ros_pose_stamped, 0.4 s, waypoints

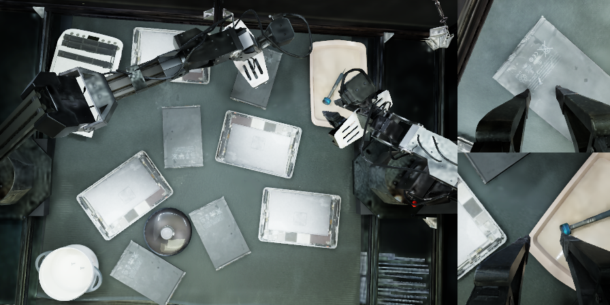R 163 -297 93, 44 37 -82, 64 -77 0, 31. L 290 -118 33, 17 -34 -92, -90 -43 -1, 27. Camera 6 -12 840, 7 -6 -100, 0 -100 6
right_pose: {position: {x: 0.1626, y: -0.2974, z: 0.0925}, orientation: {x: -0.898, y: -0.323, z: -0.281, w: 0.103}}
right_gripper: {position: 0.0308}
left_pose: {position: {x: 0.2904, y: -0.1177, z: 0.0332}, orientation: {x: 0.830, y: -0.522, z: 0.167, w: 0.102}}
left_gripper: {position: 0.0266}

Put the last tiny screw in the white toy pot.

right_pose: {position: {x: 0.1616, y: -0.2978, z: 0.0918}, orientation: {x: -0.897, y: -0.326, z: -0.282, w: 0.102}}
right_gripper: {position: 0.0301}
left_pose: {position: {x: 0.2944, y: -0.1235, z: 0.0480}, orientation: {x: 0.826, y: -0.523, z: 0.179, w: 0.110}}
left_gripper: {position: 0.0268}
